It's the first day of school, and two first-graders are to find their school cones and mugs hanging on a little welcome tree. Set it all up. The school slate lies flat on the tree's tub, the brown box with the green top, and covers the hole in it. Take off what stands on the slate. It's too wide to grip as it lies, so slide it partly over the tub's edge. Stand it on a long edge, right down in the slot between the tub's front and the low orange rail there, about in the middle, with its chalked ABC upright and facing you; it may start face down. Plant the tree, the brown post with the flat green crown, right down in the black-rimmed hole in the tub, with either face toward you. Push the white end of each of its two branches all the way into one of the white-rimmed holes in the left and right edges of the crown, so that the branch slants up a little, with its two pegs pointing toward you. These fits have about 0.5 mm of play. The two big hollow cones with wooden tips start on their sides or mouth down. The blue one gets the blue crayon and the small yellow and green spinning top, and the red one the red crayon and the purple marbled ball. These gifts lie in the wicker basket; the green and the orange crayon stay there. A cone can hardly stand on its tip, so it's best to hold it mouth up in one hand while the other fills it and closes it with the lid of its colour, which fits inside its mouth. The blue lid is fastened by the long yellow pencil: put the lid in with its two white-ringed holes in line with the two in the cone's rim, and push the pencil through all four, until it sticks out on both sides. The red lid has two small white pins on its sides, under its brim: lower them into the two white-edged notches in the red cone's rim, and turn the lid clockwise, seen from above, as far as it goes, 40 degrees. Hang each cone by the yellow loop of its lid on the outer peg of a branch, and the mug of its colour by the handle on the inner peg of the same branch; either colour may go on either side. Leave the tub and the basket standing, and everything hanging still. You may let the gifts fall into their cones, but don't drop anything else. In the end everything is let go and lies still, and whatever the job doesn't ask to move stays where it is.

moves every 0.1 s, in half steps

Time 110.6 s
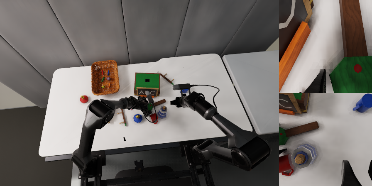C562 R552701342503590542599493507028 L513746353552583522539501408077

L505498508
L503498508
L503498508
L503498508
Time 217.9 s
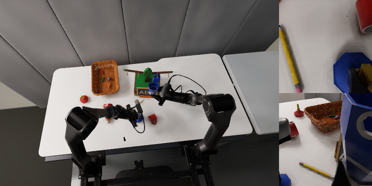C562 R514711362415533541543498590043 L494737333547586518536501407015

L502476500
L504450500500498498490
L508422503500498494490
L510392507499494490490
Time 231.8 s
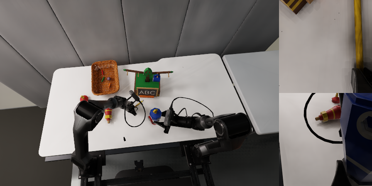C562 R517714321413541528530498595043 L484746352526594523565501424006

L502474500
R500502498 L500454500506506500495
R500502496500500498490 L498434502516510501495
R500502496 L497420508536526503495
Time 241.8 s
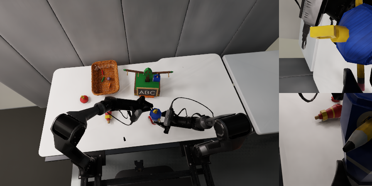C562 R517714321414542528530498595043 L513695332592538507465590473024

R502500502 L466486501498498500500
R510506521498508502490 L456482501484492497500
R517512537494516502490 L452480500471488492500
R535524571492530501490 L457478511449476486500
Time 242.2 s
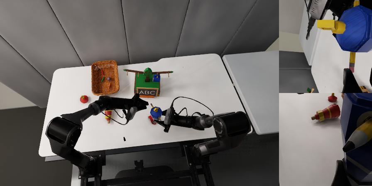C562 R518715324415542531534500594043 L506693334592537510469587463024

R551534600490540501490 L464478521435466481500
R565538623494546502490 L470476532424456476500
R570540634498548502490 L471474542418450472500
R572542636502544500490 L470472548416448468500
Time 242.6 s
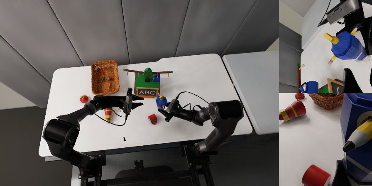C562 R527721344424542550556503583043 L501689340593532520493567426024

R570542638506540498490 L470472552416448464500
R564542639510534499490 L468474552421452462500
R558542637512530497490 L468478550423456462500
R547538622512524497490 L473484540438466469500
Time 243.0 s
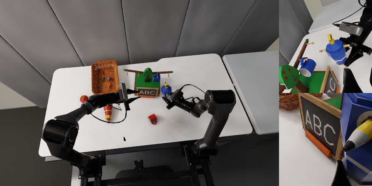C562 R536728367435540565570498571043 L496686348591526533525527407024

R536532607510518497490 L480488531452474474500
R525522574506512498490 L489492519473486484500
R518516550504508498490 L493494514487492491500
R512512523 L497498508494498496500
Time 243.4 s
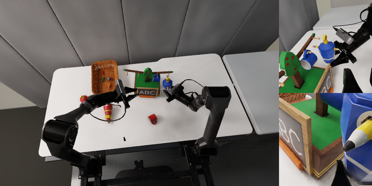C562 R539730380439536571574494567043 L494685351590524537535511407024

R511512511 L498498506
R510510503 L498498506
R510510501 L500498506
R510510501 L500498504
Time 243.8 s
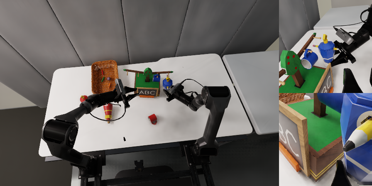C562 R539730380439536571574494567043 L494685351590524537536509407024

R510512501
R508510501
R506508500
R504504500
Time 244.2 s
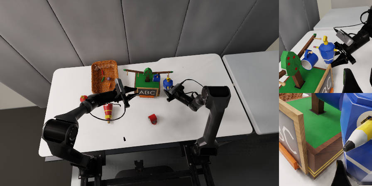C562 R540731380440537571575494566043 L494684352590523537536509407024

hold
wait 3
R500500504
R501502508498498500490
R501504512
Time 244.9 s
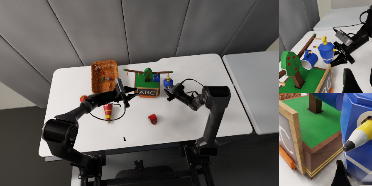C562 R541732382441537572575493565043 L494684352590523537536509407024

R501504510
R498504506
R498502504
R496502500
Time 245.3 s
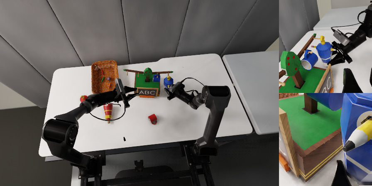C562 R541732384441538572575493565043 L494684352590523537536509407024

R496502498
R496502496
R496502496
R494502496
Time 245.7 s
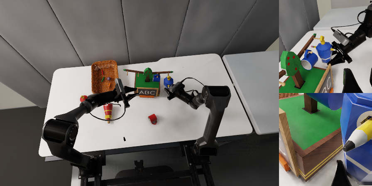C562 R541732384441538571575494566043 L494684352590523537536509407024

R496500496
hold
hold
hold
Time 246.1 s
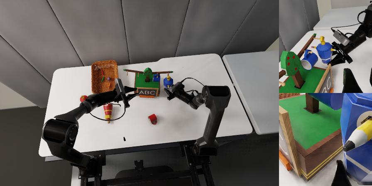C562 R541732383440538571575494566043 L494684352590523537536509407024

hold
R498500502
R498500504
R497500508
R497500512
R497500514
R499500514
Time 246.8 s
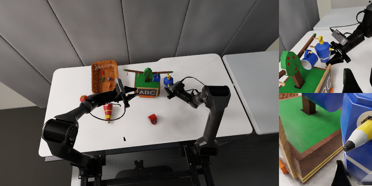C562 R541732385441538571575494566043 L494684352590523537536509407024

R499502516
R497502516
R497502512
R497502510
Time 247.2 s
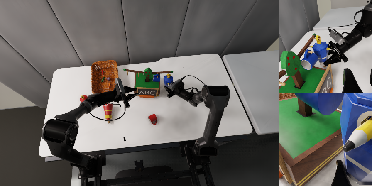C562 R541732388441538571575494566043 L494684352590523537536509407024

R497502510
R498502506
R498500504
hold
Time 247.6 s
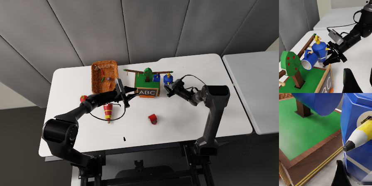C562 R541732389441538571575494566043 L494684352590523537536509407024

hold
R498502500
R498506500
R498508500
R498506502
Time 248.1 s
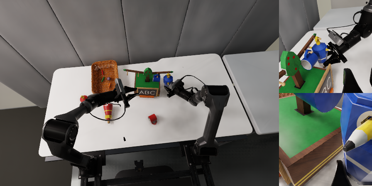C562 R541733388441539571575495566043 L494684352590523537536509407024

R498502502
R498500502
R498500502502500500521
R498498502502500500521
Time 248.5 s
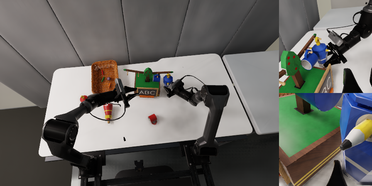C562 R541734389441539571575495566056 L494684352590523537536509407024

R498498500502500500513
hold
hold
hold
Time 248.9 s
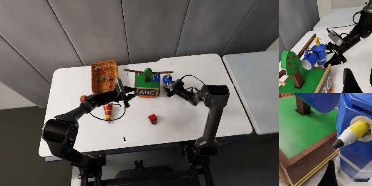C562 R541733389440538571575494566062 L494684352590523537536509407024

R502502494
R507500490
R518494477
R525486466
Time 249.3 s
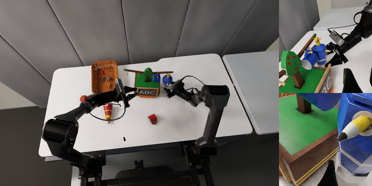C562 R541733388441538571575495566062 L494684352590523537536509407024

R518482453496502498500
R504482444494506498500
R477490436490510495500
R459498435486516493500
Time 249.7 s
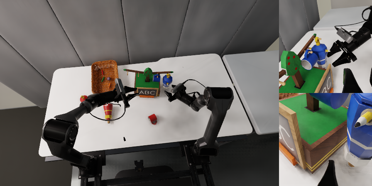C562 R541731378444541572578497563062 L494684352590523537536509407024

R462502449489516491500
R464502447489518489500
R462500441489518489500
R466500443489516489500
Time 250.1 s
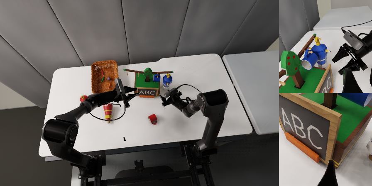C562 R533730369452548574583496556062 L494684352590523537536509407024

R466496441489516491500
R463490437488516493500
R466490439490514493500
R469494433488510495500
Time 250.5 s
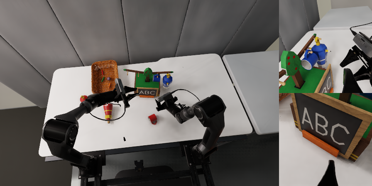C562 R527728361459551575586495551062 L494684352590523537536509407024

R469496428488508497500
R469498426486508499500
R474506420484506499500
R478512416482506499500
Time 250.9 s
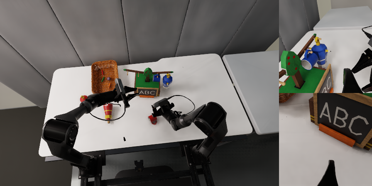C562 R520727348462556574588497547062 L494684352590523537536509407024

R480518412480504497500
R489514435484504497500
R497518438484502497500
R501520438484500495500
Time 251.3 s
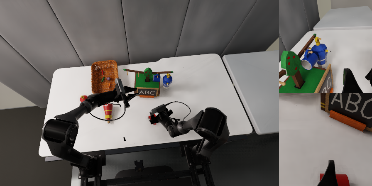C562 R518728337465562570589499546062 L494684352590523537536509407024

R501522436484500495500
R502522444486500495500
R503518454488500495500
R504512468490500497500
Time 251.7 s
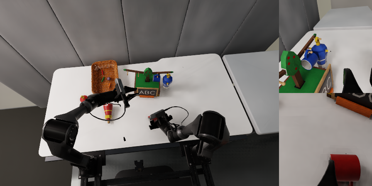C562 R517731330466566567589499546062 L494684352590523537535509407024

R506512472492500497500
R506512474492498497500
R506512472492498497500
R506512474492500497500
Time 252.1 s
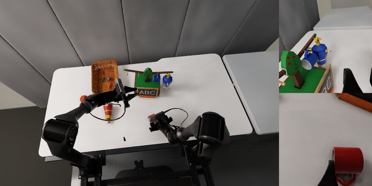C562 R517732327467567566589499546062 L494684352590523537535509407024

R508512475492500495500
R508512475492500495500
R508512477492498495500
R505510482492498497500
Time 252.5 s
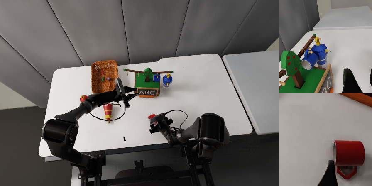C562 R518733324468569565589498545062 L494684352590523537535509407024

R505508486494498500500
R503506488
R503506490
R501504490
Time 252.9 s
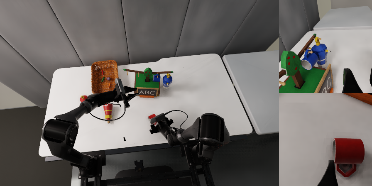C562 R519733324469569565589498545062 L494684352590523537535509407024

R501504492
R501504492
R498502494
hold
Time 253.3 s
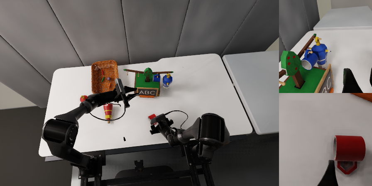C562 R519733323468570564589499546062 L494684352590523537535509407024

hold
hold
hold
R493508510
R489516517500502500500
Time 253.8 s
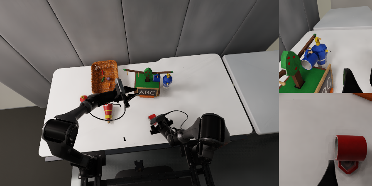C562 R518734323468571563588499547062 L494684352590523537535509407024

R482528529
R479534539
R479530539
R481524537506502502500
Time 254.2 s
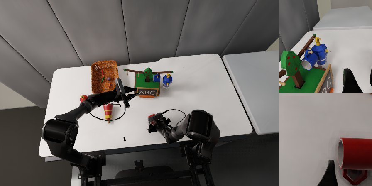C562 R516740327468572562589499546062 L494684352590523537535509407024

R488514527506502502500
R492506521504502502500
R495500516
R497500514
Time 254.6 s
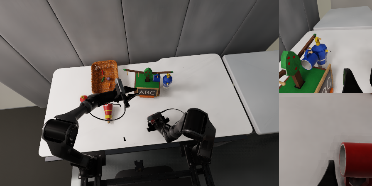C562 R515741328468571562588499547062 L494684352590523537535509407024

R497500512504504500468
R497500512504504500468
R499498510504504500482
R502498506502502500488
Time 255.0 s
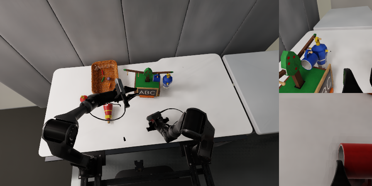C562 R514741329468571563589499546044 L494684352590523537535509407024

R502498504502502500488
R502500504502502500488
R500500502
hold
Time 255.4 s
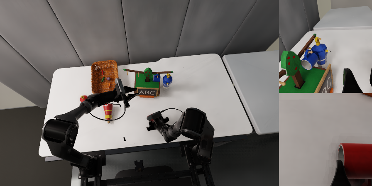C562 R514741330469570564589499545044 L494684352590523537535509407024

hold
hold
hold
R500486500 L474508504500492502500
R500472502 L449518508498486504500
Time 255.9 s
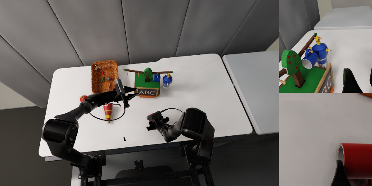C562 R515741330469570565589498545044 L494685352590523537536509407024

R486456501500492500490 L411530513495474508500
R470446498500484502490 L385532515495466510500
R434438501504466502490 L366534518497462514500
R408436503508450501490 L358538519497458516500
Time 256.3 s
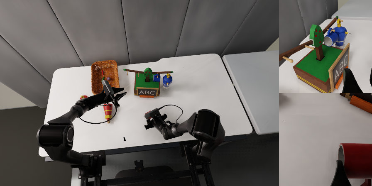C562 R508731331462568563585499553044 L473690356579529554554508416024

R387430508516432495490 L360540516497460518500
R377426507525418490490 L367540512495460518500
R391424510536410481490 L393534506495470514500
R407426511544410475490 L420528502497478510500
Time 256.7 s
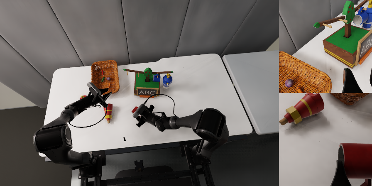C562 R489720334440562550555486583044 L452696359563536568570510429024

R435432515551414466490 L456516497498488506500
R454438521555420460490 L482510495498494504500
R478448528560426452490 L496508494
R493454536562432446490 L498508494
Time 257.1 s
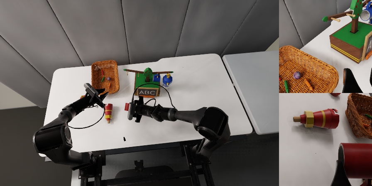C562 R481712338432562539509453588044 L448697359561537570572511432024

R511462547565440441490 L498508494
R520464554565444439490 L498506494
R531468563565452435490 L498504496
R539470569567456431490
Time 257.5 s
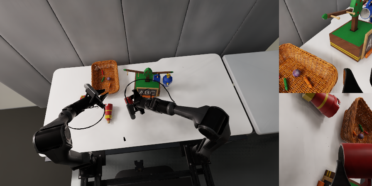C562 R483706348440569542464431562044 L448698359560538570573511432024

R544472578568464427490
R548474584566468423490
R548478586564474421490
R544480584564478417490
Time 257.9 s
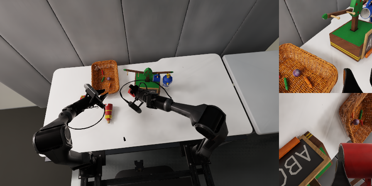C562 R489701362459571557427437526044 L448698359560538570573511432024

R538488583563484414490
R530492580561488412490
R524508578557494412490
R520520576555498412490
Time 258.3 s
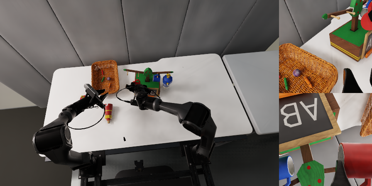C562 R492703374484564575404472503044 L448698359560538570573511432024

R515532565546504423490
R514534557541506435490
R513522543529506458490
R512508533522504474490
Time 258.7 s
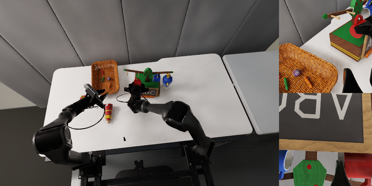C562 R493711382503553585400504501044 L448698359560538570573511432024

R508492521515504487490
R509482513511504493490
R509478509510504497490
R511478509508504497490
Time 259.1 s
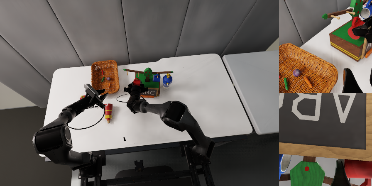C562 R492712383504551586400507501044 L448698359560538570573511432024

R511478509508504497490
R512478507508504497490
R508480505508502497490
R506486504506502498490
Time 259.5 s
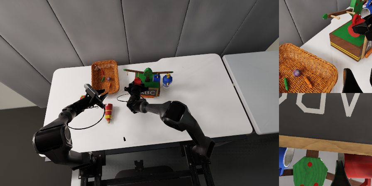C562 R494711384506548587400508502044 L448698359560538570573511432024

R504490502
R502494500
hold
hold
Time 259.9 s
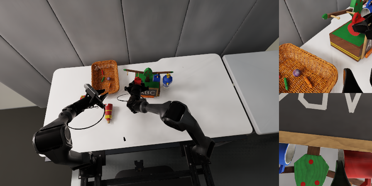C562 R494710384507547588400509503044 L448698359560538570573511432024

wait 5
R502500502
R504496504502500498490
R506494506504500496490
R505492510506498496490
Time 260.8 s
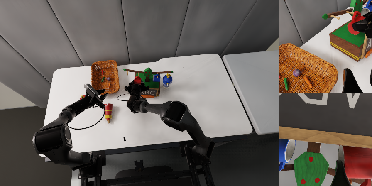C562 R494709385506546589400509502044 L448698359560538570573511432024

R507494517506500496490
R508496523
R507500519
R505504518
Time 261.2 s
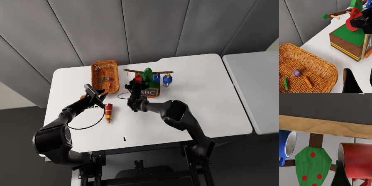C562 R495707387507544590400509503044 L448698359560538570573511432024

R501508518
R501510518
R499514518
R497516516
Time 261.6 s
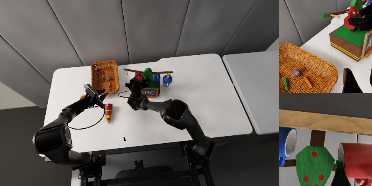C562 R496707389508543590400508505044 L448698359560538570573511432024

R495518512
R495518508498496498490
R494516506498496498490
R494516504
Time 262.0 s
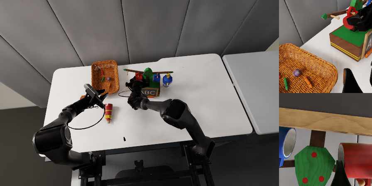C562 R496707390508542590401509504044 L448698359560538570573511432024

R494518502
R494516502
R496516502
R496512502
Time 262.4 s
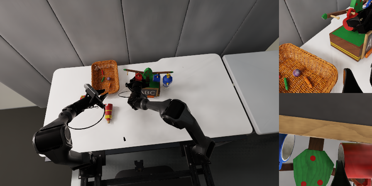C562 R495708390507543590401510503044 L448698359560538570573511432024

R498506502
hold
hold
hold
